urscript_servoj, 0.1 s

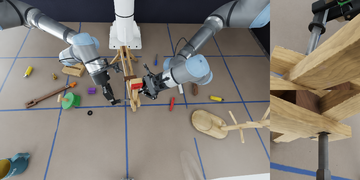R joints 33 -54 82 -43 81 -35, 618 -67 150, 65 34 -68, 70 10 71, 18. L joints -47 -134 -65 -149 -138 -18, 568 75 148, -5 -58 -81, -89 -34 30, 0. Camera 807 5 703, -41 7 -91, 6 100 5
servoj([0.5772, -0.9348, 1.4347, -0.7501, 1.4075, -0.6035]) # right
rq_move(202) # right
servoj([-0.8134, -2.3462, -1.1396, -2.6087, -2.4044, -0.3150]) # left
rq_move(255) # left

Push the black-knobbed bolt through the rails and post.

servoj([0.5732, -0.9292, 1.4311, -0.7535, 1.4042, -0.6016]) # right
rq_move(254) # right
